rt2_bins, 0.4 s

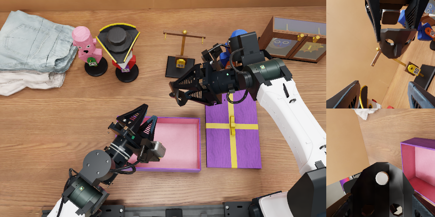R 311 -25 245, 3 87 -49, -20 -47 -86, 54. L 247 63 248, 81 -59 -2, -34 -43 -84, 47. Camera 34 33 899, 33 -1 -94, -2 -100 0

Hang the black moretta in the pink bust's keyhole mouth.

0 130 124 132 132 137 124 219 138 121 128 128 129 128 127
